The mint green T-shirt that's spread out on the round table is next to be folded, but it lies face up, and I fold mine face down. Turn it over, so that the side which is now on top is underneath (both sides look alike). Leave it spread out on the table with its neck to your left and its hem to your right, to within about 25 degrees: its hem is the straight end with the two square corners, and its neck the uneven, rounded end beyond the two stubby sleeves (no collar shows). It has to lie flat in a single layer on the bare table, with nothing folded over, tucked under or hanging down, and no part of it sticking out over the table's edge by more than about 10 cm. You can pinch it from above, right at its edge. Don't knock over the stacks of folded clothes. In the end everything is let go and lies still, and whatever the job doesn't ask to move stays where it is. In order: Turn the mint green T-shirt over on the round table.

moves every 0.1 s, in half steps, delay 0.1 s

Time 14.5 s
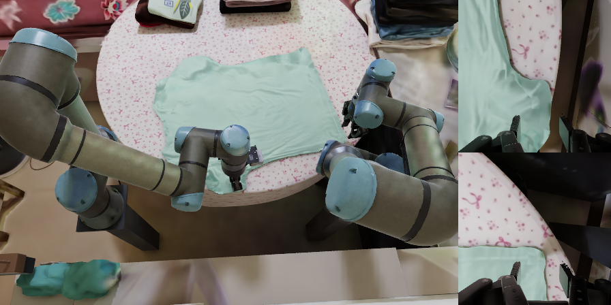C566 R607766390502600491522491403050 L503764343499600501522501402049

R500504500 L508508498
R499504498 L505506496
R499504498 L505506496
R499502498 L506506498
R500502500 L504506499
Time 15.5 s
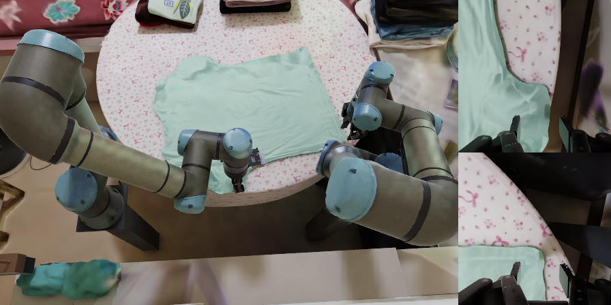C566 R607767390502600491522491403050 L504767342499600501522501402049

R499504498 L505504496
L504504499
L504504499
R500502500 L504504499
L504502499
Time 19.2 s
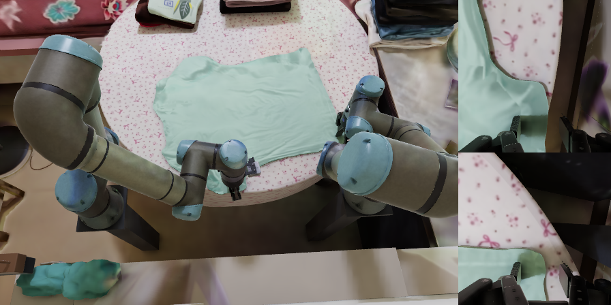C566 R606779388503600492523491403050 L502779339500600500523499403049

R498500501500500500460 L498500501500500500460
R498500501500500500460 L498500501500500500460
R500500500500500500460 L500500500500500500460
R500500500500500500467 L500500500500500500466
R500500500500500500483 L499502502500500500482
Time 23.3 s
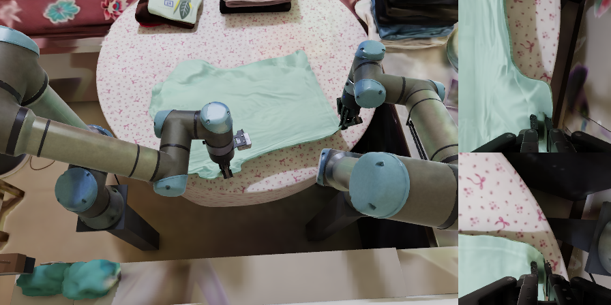C566 R600755390504597477529477407009 L496749345507599492528490405010

R494476500498498501491 L497464503
R494476502 L495466504497498497490
R496480501 L497472505
R496480499 L497472503497500497490
R494476500 L497470503499500496490
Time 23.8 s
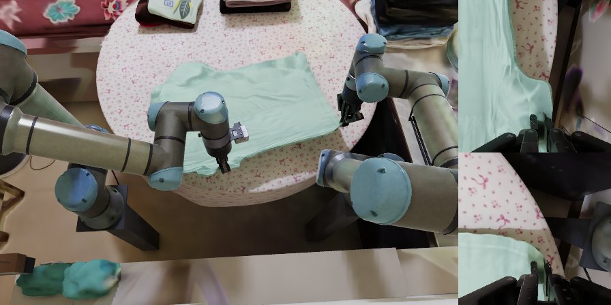C566 R599750391504597476530476407009 L495742346508599490529488405010

R494472500 L497466503
R494474500500498500491 L497464503499498496490
R494474500 L497464503497498497490
R492474500 L497464503
R494478500 L499472502
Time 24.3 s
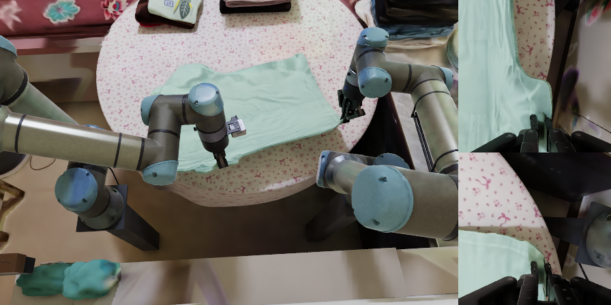C566 R598744391504597476530476408009 L493735347510599489530486406010

R493478498 L499472502499500496490
R495476497 L499470502
R493470498500498500491 L497464503496500495490
R494470500 L497464503
R494470500 L497464503496500495490
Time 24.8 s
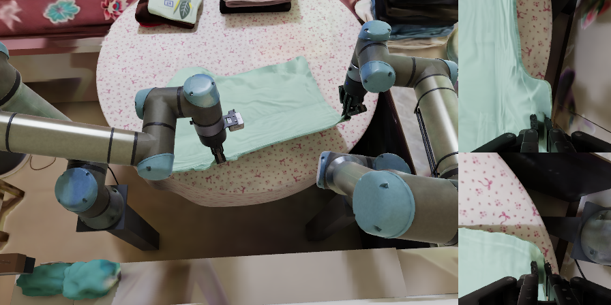C566 R597738391504597477531476408009 L492729348512598487530484406010

R494472500 L497464503
R493476498 L499470502499498496490
R493476498 L498470501499498496490
R495474495 L498468501
R493470498 L496464501496500495490
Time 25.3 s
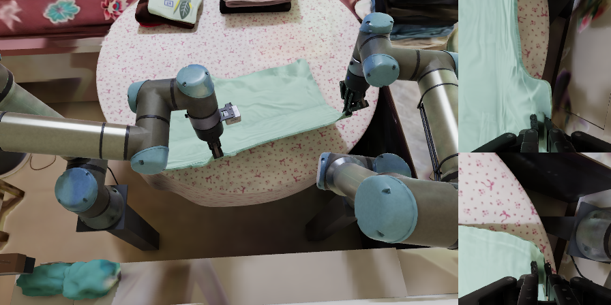C566 R596732391505597477531476408009 L491723348514598486530483406009

R493468498500498500491 L497464503
R493468498 L497464503498500494490
R495470495 L496464501
R495476497 L496472501499500496490
R495476497 L498472501497500497490
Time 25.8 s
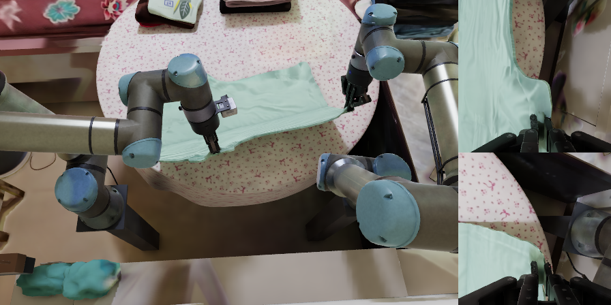C566 R595724390505597477532476408009 L490715348517597485530480407009

R495474497498500501491 L498470501
R495468495 L498464501498500494490
R493468496 L496464501
R493468496498498501491 L496464499498500494490
R493470496 L496462499
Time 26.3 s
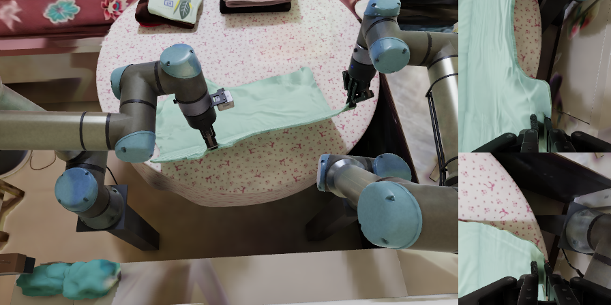C566 R594718390505597476532476408009 L489709349519597483530478407009

R495476497 L498470501496502495490
R495476497 L498470501
R495474495 L498470501
R495470495 L498462499499500496490
R495470495 L498464499498500494490
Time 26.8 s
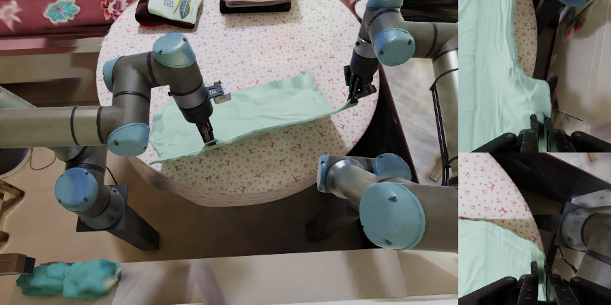C566 R593711389506597476532475409009 L488702349521596482529476407009

R495468495498500499491 L496464499498500494490
R492468494 L496464499498500494490
R495476495 L498470499
R495476495 L498470499
R496474495 L498468499499502496490
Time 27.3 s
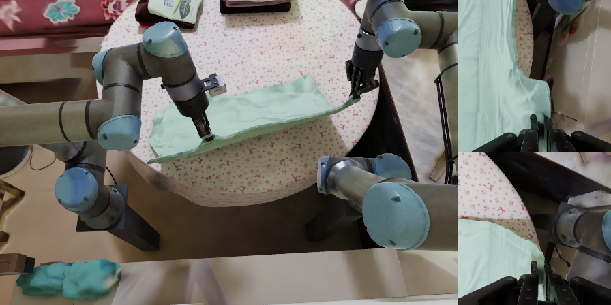C566 R592704388506597475532474409009 L486695348524595480528474408009

R495468495 L498464499
R495470495 L497464497498502494490
R494470493 L497464497
R494470493 L497464497498500494490
R495476495 L498472499
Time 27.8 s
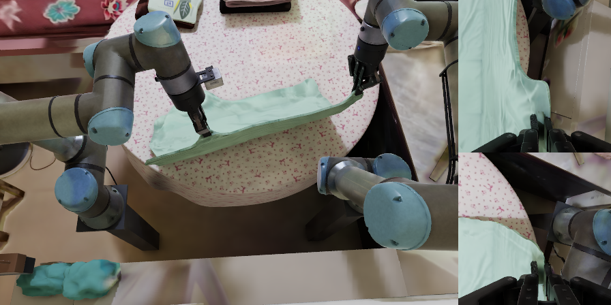C566 R592697387506597475532474409009 L485688348526594479527472408009

R495476495 L498472499498500494490
R496474493 L498470499
R496470493 L497466497498502494490
R496470493 L497466497
R494470493502500501491 L497466497498502494490
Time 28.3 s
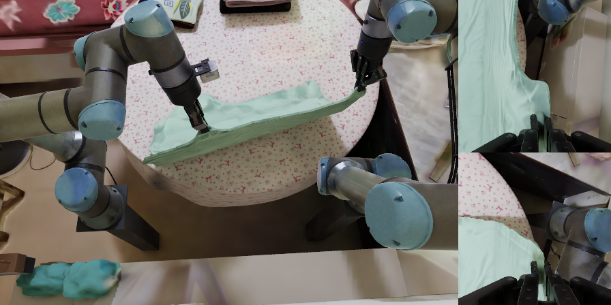C566 R591691386506597475532474409009 L485682347528593478526471408009

R494468493 L497466497
R495476495 L499472496498502494490
R496476495 L499472496
R496474493 L499472496498502494490
R496468493 L497468497
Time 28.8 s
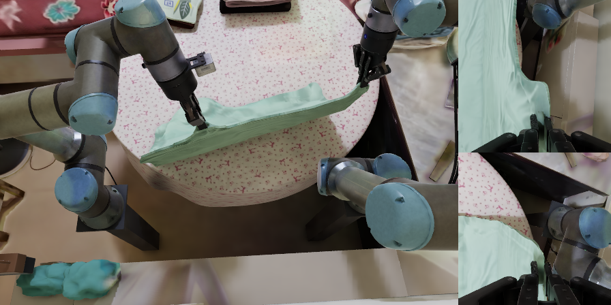C566 R590685385506597476532476408009 L484676347530592477524469408009

R496470493 L497468497498502494490
R496470493500502500491 L497468497498502494490
R496470493 L496468495498502494490
R494476493 L499474496
R496476493 L499474496498500494490
